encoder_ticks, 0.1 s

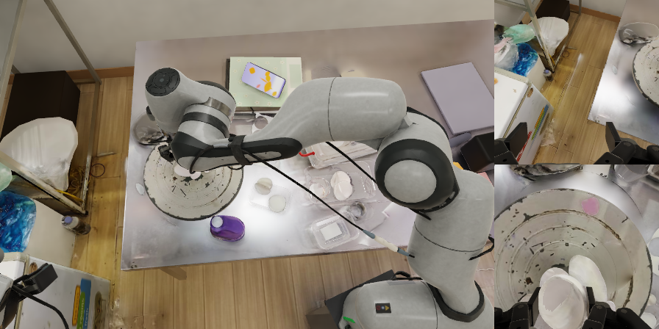R joints 156 -40 -115 -100 -40 114 52, 572 0 203, 2 -1 -100, 0 -100 1, 52. L joints 4 -64 8 -158 3 123 7, 350 374 415, 49 -1 -87, 2 -100 2, 90. Camera 122 17 1100, 37 -16 -92, -39 -92 0
3819,1594,737,914,1593,3340,2639,52,2099,1322,2142,246,2083,3453,2132,90

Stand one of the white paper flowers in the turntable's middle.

3842,1551,725,945,1576,3333,2646,11,2099,1322,2142,246,2083,3453,2132,90
